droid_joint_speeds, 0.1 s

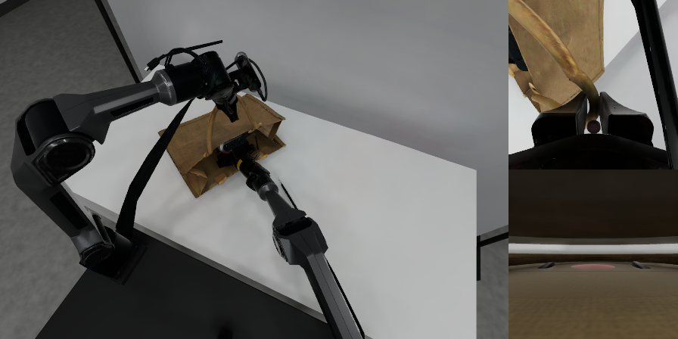R joints 41 176 -139 -45 -14 42, 466 240 23, 51 78 -37, -83 55 0, 72. L joints -28 105 -89 35 60 1, 442 205 298, 56 26 -78, 47 67 57, 13. Camera 12 -77 779, 46 21 -86, 42 -91 0

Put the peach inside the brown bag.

[0.01, -0.04, 0.13, 0.47, -0.06, -0.49, 0.11, 0.00, 0.00, 0.00, 0.00, 0.00, 0.00, 0.94]
